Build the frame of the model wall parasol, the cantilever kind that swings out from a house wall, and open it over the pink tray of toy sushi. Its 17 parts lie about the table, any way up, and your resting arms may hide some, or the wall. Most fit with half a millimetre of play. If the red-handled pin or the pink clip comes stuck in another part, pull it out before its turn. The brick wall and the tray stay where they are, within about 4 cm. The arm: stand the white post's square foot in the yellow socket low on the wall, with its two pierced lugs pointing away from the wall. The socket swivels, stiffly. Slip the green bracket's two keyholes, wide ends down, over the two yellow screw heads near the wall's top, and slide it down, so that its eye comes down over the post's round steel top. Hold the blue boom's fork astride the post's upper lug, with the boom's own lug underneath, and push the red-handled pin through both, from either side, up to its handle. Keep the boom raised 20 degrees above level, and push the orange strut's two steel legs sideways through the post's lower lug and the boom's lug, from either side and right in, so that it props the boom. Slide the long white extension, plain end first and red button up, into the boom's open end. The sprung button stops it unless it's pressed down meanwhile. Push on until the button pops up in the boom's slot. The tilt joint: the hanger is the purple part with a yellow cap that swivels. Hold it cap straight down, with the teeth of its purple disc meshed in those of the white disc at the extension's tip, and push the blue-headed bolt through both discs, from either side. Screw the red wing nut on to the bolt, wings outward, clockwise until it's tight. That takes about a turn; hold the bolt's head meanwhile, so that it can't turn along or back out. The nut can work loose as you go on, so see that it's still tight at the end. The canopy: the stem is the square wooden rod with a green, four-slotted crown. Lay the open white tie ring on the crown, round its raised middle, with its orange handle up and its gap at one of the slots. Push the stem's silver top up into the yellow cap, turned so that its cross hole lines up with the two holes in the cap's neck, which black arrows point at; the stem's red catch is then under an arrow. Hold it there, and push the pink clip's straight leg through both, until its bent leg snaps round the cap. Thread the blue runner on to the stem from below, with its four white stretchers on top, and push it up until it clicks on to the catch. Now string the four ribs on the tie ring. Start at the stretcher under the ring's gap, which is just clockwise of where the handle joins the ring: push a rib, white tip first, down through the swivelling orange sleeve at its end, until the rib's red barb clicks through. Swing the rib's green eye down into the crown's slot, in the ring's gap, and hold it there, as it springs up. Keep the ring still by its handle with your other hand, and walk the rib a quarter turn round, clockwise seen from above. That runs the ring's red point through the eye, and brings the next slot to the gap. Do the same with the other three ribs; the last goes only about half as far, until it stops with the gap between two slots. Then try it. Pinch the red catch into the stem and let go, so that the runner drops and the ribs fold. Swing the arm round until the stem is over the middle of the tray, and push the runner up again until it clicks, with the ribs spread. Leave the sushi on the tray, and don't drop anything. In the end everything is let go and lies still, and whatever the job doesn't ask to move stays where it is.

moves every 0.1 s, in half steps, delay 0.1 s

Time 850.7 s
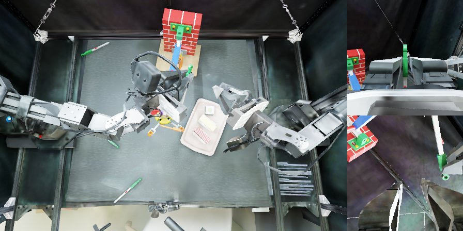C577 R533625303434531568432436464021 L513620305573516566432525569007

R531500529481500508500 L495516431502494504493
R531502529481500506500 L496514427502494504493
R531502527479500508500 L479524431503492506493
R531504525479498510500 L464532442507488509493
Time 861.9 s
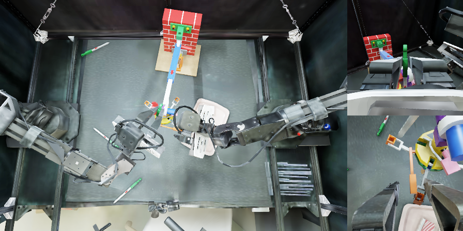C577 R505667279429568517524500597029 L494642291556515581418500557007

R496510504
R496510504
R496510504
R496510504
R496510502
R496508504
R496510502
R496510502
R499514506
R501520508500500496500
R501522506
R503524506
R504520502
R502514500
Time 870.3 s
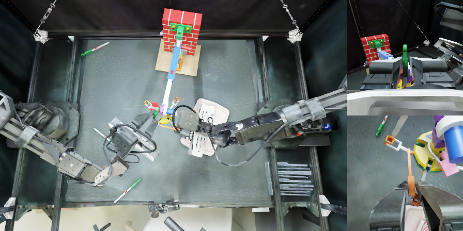C577 R505668280429568518524500597007 L492644289560512579421498561007

L498504496
L498504496
R500504498 L498504496
L500502496
L500504496
L500502496
L500502496
hold
R502504500 L500504496
L500504496
L500504498
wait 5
L498502500
L498506496
L496510496
L496510496
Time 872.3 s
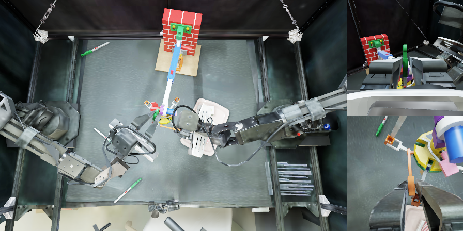C577 R504668279429568518524500597007 L491645288561512578421498561007

L496512498
L496510498
L496512498
L496510498
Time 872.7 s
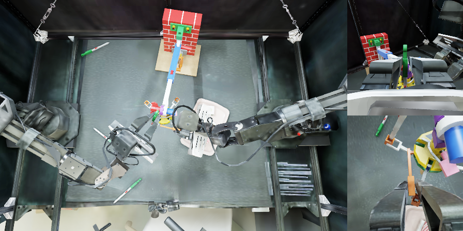C577 R504668279429568518524500597007 L491647288561512578421498562007

L494512497
L494514495
L494516495
L494516495502500500493
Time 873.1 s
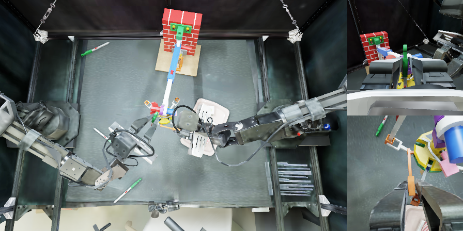C577 R504668279429568518524500597007 L490649287561512578421498562007

L496512498
L494512497
L494512495
L494508497
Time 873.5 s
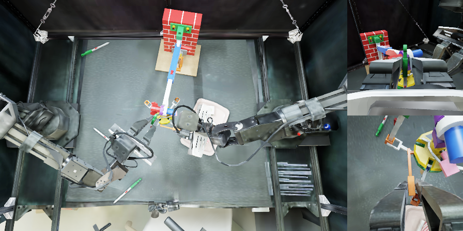C577 R505668279429568518524500597007 L490651286561511578421498562007

L496512498
L494514497502500500493
L494512495
L494510495
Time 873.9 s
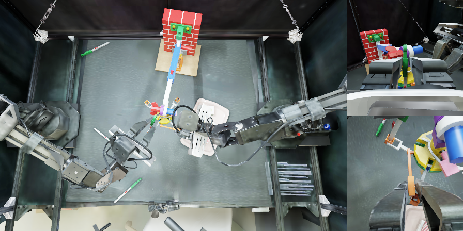C577 R505668279429568518524500597007 L489653286561510578421497562007

L494512495
L496510498
L496506498
L498504500
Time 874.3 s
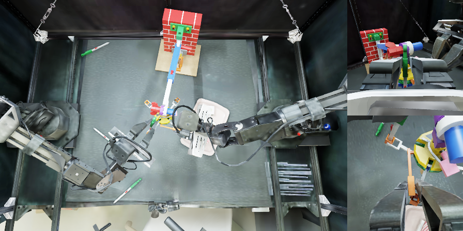C577 R505668279429568518524500597007 L489654285561510578421497562007

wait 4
R500496502 L496504500
R498492504 L496506500
R498494502 L496512498
R498492502 L494514495
R498492502 L494514495
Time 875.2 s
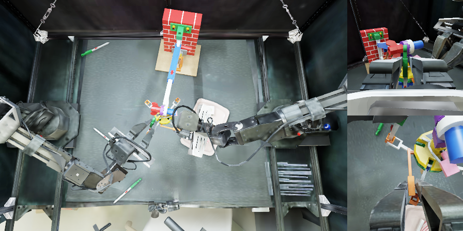C577 R505668279429568518524500597007 L488656285561510578421498562007

R498492504 L494514495
R496492504 L494516495
R496492502 L494512495
R496492504 L494516495
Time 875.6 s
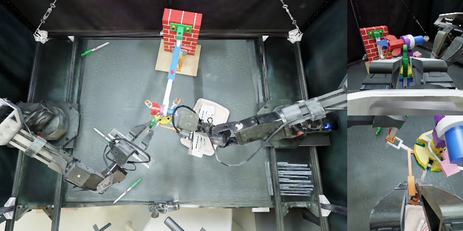C577 R505668279429568517524500597007 L487658284561510578421498562007

R498492502 L493516493
R498492504 L494514495
R496492502 L494514495
R496492504 L495514493
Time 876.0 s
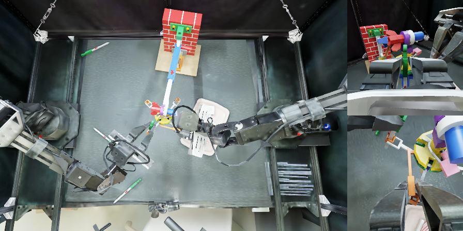C577 R505668279429568517524500597007 L487660284561510578421498562007

R496492504 L495514493
R498492504 L495514493
R498492502 L493516493
R496492502 L493516493
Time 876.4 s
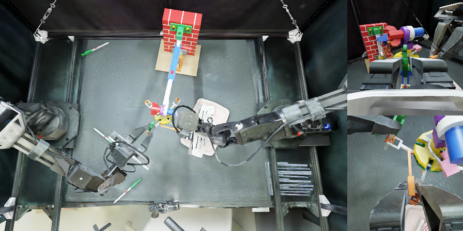C577 R505668279429569517524500597007 L486662283561510578421498562007

R496492502 L493516493
R498492502 L493518493
R496492502 L493516493
R496494504 L493514491
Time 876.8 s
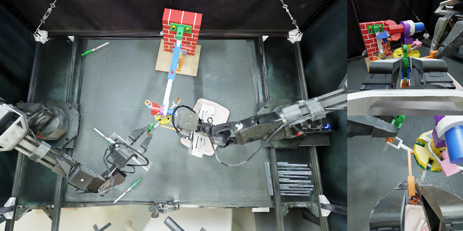C577 R505668279429569517524500597007 L486665282561510578421498562007

R498492504 L493516491
R498492502 L493516491
R496492504 L493516493502500500493
R498494502 L493516493
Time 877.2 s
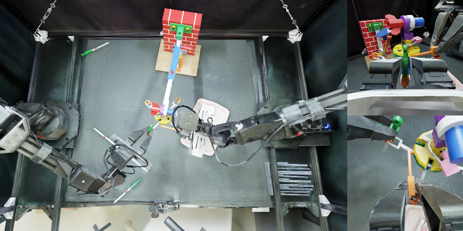C577 R505668279429569517524500597007 L485666282561509579421498561007

R496492504 L493516491
R500500500 L500500500500500500493
R500500500 L500500500
hold
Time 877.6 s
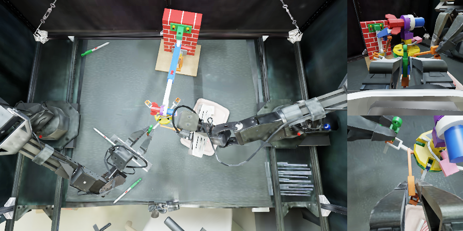C577 R505669279429568518524500597007 L485667282561508579421498561007

hold
hold
R498496502 L502500502492498503493
R498494504 L505494507483494506493
R496492504 L507492509479492508493
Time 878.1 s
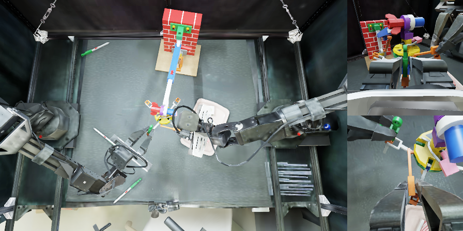C577 R505669279429568518524500597007 L485667282560511579421499561007

R496490504 L509494507477492512493
R496492504 L509496507474492513493
R496490504 L511498507472492515493
R496492504 L511498507470492515493
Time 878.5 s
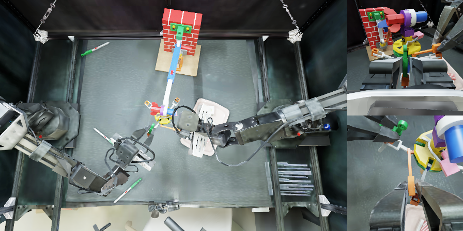C577 R505669279429569518524500597007 L486668283555527579418498558007

R498490504 L510498505470492515493
R496492502 L510500505470492517493
R496490502 L510500505470492517493
R498492504 L510500505470492515493
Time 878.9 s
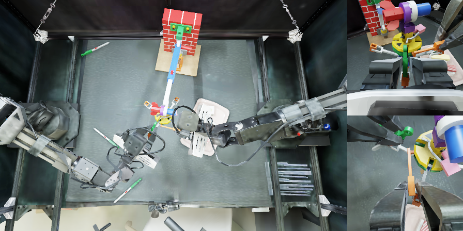C577 R505669279429569518524500597007 L487669283548545575416497555007

R496490504 L510498503470492515493
R496490504 L510496503470494515493
R496490504 L506500501481496510493
R496490504 L502502498489498505493
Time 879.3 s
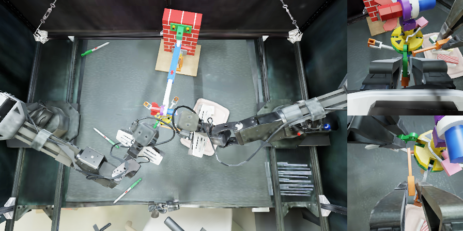C577 R505669279429569517524500597007 L488671284540559570415496552007

R498490504 L500504496498502502493
R498492504
R496490504 L500502496
R496490504 L500502496
R496490504 L500502496
R496490504
R496492504
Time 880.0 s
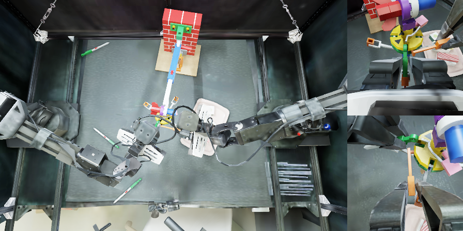C577 R505669279429569517524500597007 L488671284540560569415496553007

R496492504
R496490504
R498492504
R496494504
R498494504
R496492504
R496492504
R496492502
R495492506
R496492504
R498492504
R498494504
R496490504
R496494504
R496492504
R498494504
R496492504
R496492504
R496492504
R495488508 L502498504492498503493
R493486509 L501494506485498506493
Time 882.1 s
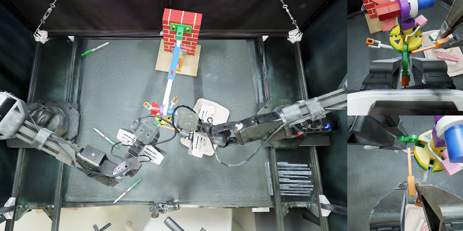C577 R505668279430569517524500597007 L488671284540561568415495553007

R495488508 L501494508481498508493
R495486508 L503496506481498510493
R495490506 L503496506479498510493
R495488508 L505496507479496508493
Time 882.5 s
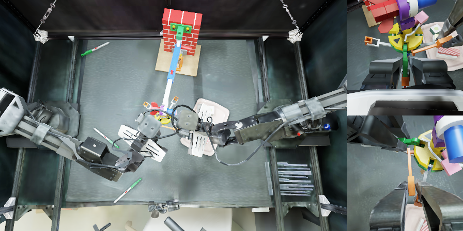C577 R505668280430569517524500597007 L488672284535571561416495554007

R495488506 L504500504483496508493
R495490506 L504504502485496508493
R495490508 L504506504487498507493
R497490506 L502508504487498509493
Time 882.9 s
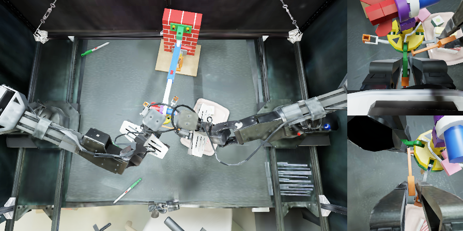C577 R505668280430569517524500597007 L489673284530578554416495554007

R495490506 L500508504485496510493
R495490506 L502506504483496512493
R497490506 L500506504483496512493
R497490506 L500506504483496512493
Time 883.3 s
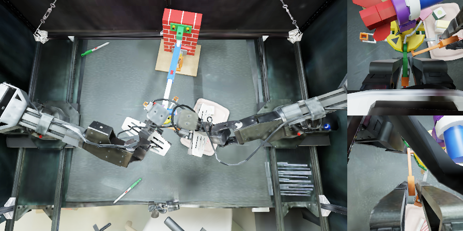C577 R505668280430569517524501597007 L489674284526585547417495555007

R495490506 L500510504480496514493
R495488506 L500510502487498509493
R500500500500500500493 L500500500500500500493
L500500500500500500493
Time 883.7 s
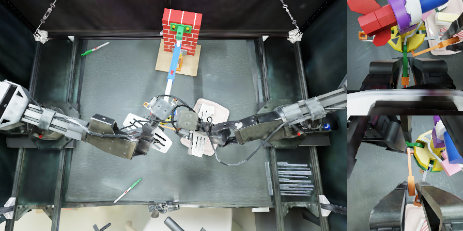C577 R505668279430569517524501597007 L489674284522589541417495556007

hold
hold
hold
L500502504496498504493
L501502506491498507493
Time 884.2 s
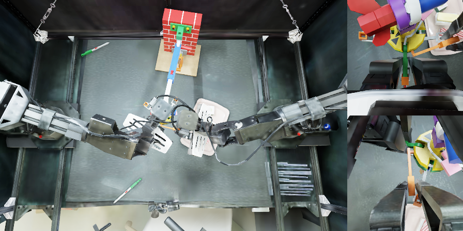C577 R505668279430569517524501597007 L489674284522589541417495556007

L502502504487498509493
L503504508487498509493
L504502504494498503493
L502504502
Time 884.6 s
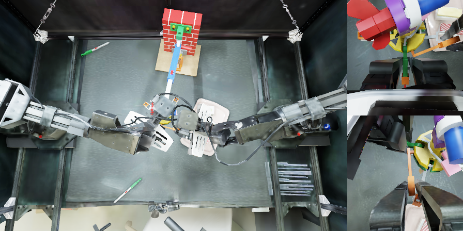C577 R505668279430569517524501597007 L488674284519592535418495557007

L502504502
L501504506
L502504504
L502504504
L502504504
L502504504
L502502504
L502504504
L497500506498506500493
L493496509498516500493
L489494511498522498493
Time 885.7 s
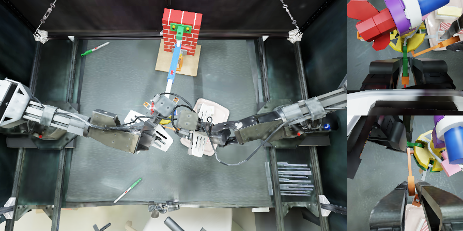C577 R505668279430569517524501597007 L488674284520592534421495561007

L493494507498514498493
L493492509496520498493
L489492511496528500493
L486494515496534500493
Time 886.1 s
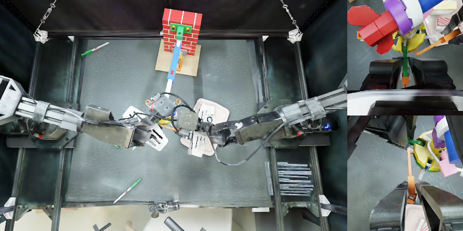C577 R505668279430569517524500597007 L487674285525592529431496572007

L488494515498536498493
L490494515498536498493
L490494515496536498493
L488494515496534500493
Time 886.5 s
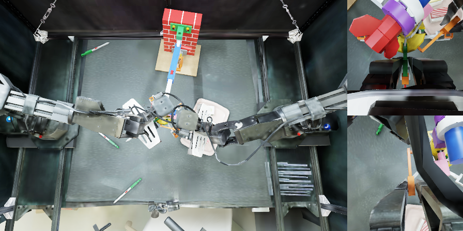C577 R505668279430569517523500597007 L486673287531593521451497587007

L488494515496534500493
L500500500500500500493
L500500500500500500493
hold
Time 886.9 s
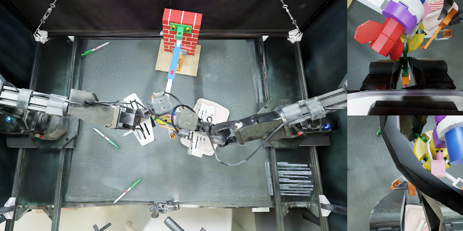C577 R504668279429569516523501597007 L485673288533593517459498591007

hold
hold
hold
R500498500 L498498504498510500493
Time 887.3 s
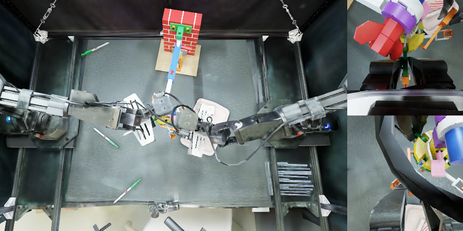C577 R504668279430569516523501597007 L485673288533593516461498592007

R500498498 L495496510498518500493
R498496496 L493494511498522498493
R498498496 L492494515498526498493
R498496498 L492494515496532498493
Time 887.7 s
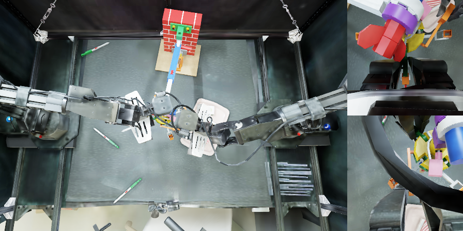C577 R504668279430569517524501597007 L485673289536593511474499596007

R498496498 L492496517498536500493
L494496515496536500493
R498498496 L492498517496534500493
R498498498 L492496517496534500493
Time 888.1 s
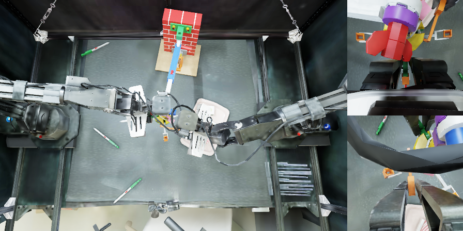C577 R504668279430569517524500597007 L485673292537593501498500600007

L496498516496532502493
L500498516498532502493
R500500500 L500500500500500500493
L500500500500500500493
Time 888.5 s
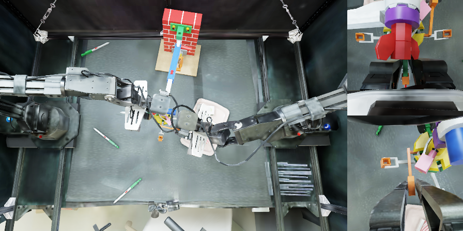C577 R504668279430569517524500597008 L485673293537593493514502599007

hold
hold
hold
hold
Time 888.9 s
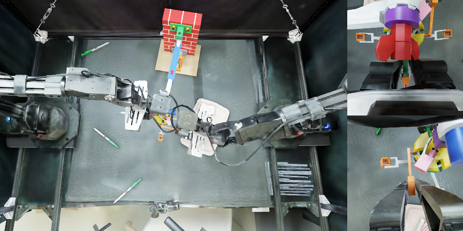C577 R504668279430569517524500597008 L485673293537593494515501599007

R498498500 L501500508500508500493
R498498500 L503500512498518500493
R498494502 L506498515498522500493
R496496500 L507498513498514502493
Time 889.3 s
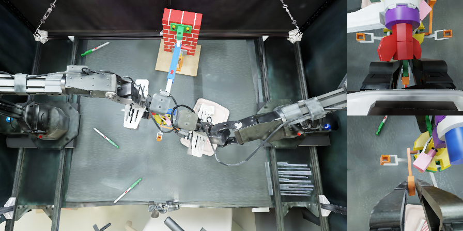C577 R504668279430569517524500597008 L485673294536593489525501597007

R496494500 L506498515498518502493
R496494498 L508498517498526500493
R496496500 L506500515498520500493
R496496500 L507500513498522500493
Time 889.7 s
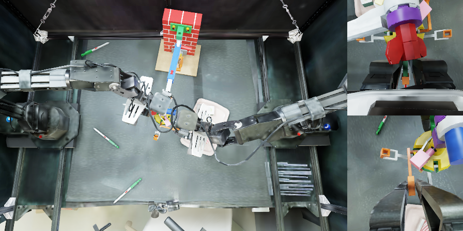C577 R504668279430569517524501597008 L485673296534593483538503592007

R496494500 L508500517498530500493
R496496500 L508500519498536500493
R496496500 L508498519498536502493
R496496500 L505500511498522502493
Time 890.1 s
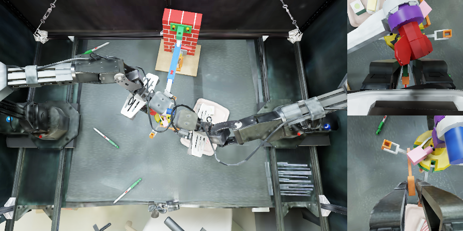C577 R504668279430569517524501597008 L486673298529592476557503582007

R496494500 L502500504500510500493
R496496500
R496496500
R496496500
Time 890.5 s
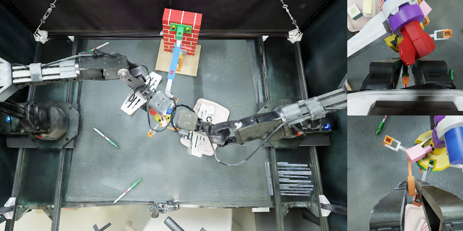C577 R504668279430569517524501597008 L487673298528592474560504580007

R496496500
R496496500
R498496500
R496496498
R498496500
R498494500
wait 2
R498496500
R498496500
R498496500
R498496500
hold
R498496500
R498496500
hold
R498496498
hold
R498496500
hold
R498496500
R498496500
hold
R498496500 L500500502
R498496500 L500500502500500500515
L500500502500500500515
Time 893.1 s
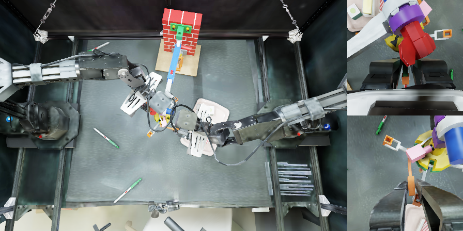C577 R504668279430570517524501597008 L486674298528593474561504579009

L500500504500500500512
L502496502
L504494502
L506494503
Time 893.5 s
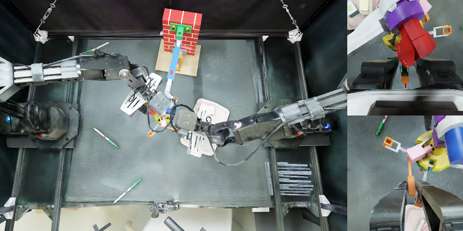C577 R504668279430569517524501597008 L486674298526593474561505579021

L506492505
L506492503
L506492503
L506492503
L506492503
L506492503
L506492503
L506490503
L506492503
L506492503
L506492503
L506492503
L506492503
L506492505
L506492501
L504492500
L504492500
L504492502
L504492502
L504492500
L504492502
L504492500
L504490500
L502492500
L502494502
L504492502
L495474508
L490456515500500500500
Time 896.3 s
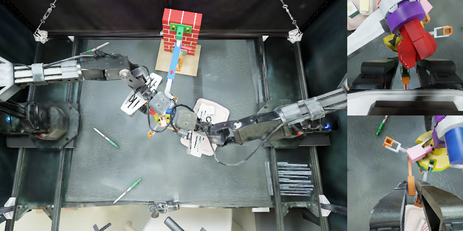C577 R504668279430569517524501597008 L486674298525593474561505579021

L481428526
L475406529
L475400531
L475402529
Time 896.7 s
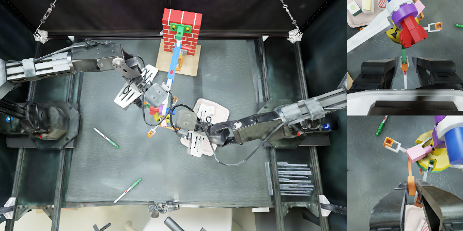C577 R504668279430569517524501597008 L482662302524593473562506578021

L489414505503492494500
L504420480505486490500
L513412451505482487500
L513400431506480483500
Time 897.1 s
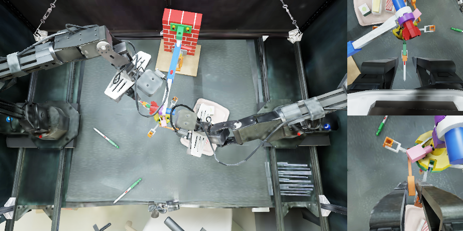C577 R504668279430569517524501597008 L481649301529593477555503584021

L508390420502476480506
L503384420500474478506
L498408421496472481506
L499430419491470487500
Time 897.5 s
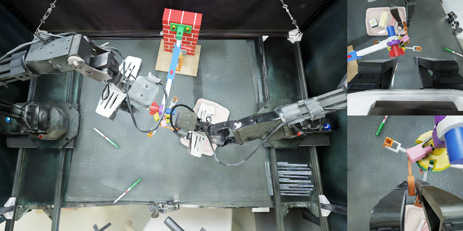C577 R504668279430569517524501597008 L482632287541589483540499592027

L499456438493476491500
L503480436490474497500
L505502430488466503500
L506504446492476501500
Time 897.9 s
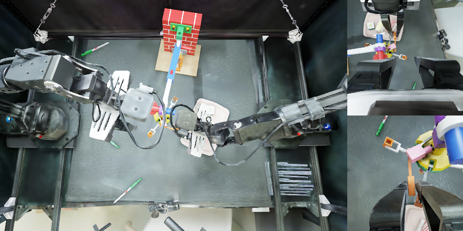C577 R504668279430569517524501597008 L482628276545588485521506598028

L508522447494480503500
L510538447493474507500
L508544449495476510500
L504554446497480512500
